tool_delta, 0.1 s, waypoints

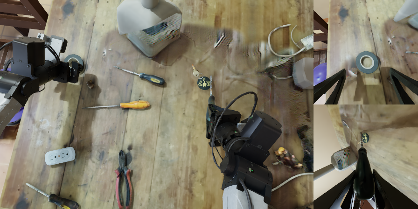R 181 588 103, -15 72 68, -2 68 -73, 35. L -286 673 284, 14 81 57, 97 0 -23, 97. Camera 744, 4 98 21, 100 -4 0

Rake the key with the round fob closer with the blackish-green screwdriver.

R536479492507517467465 L499500500500500500501
